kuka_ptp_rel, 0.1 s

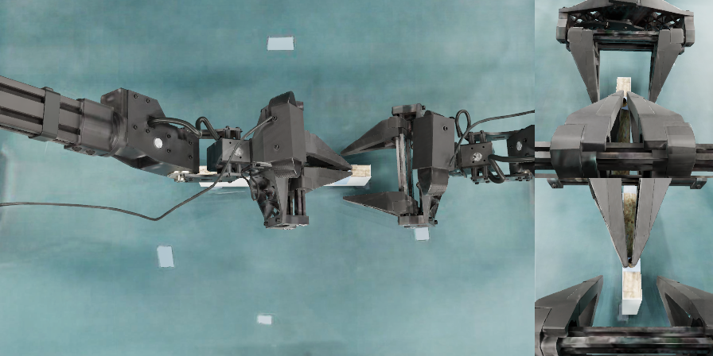R joints -1 17 69 -1 -60 2, 3 -109 40, -1 90 -43, 100 1 -1, 57. L joints -1 28 26 -3 -27 1, 0 -87 69, 2 -89 -45, -100 -3 1, 0. Camera -170 3 809, 21 0 -98, 0 -100 0

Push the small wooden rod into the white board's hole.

R: PTP_REL {A1 -0.05, A2 -1.41, A3 1.56, A4 -0.06, A5 0.04, A6 -0.01}
R: GRIP(61.2)
L: PTP_REL {A1 0.12, A2 -2.09, A3 1.11, A4 0.79, A5 0.96, A6 -0.38}
L: GRIP(40.0)
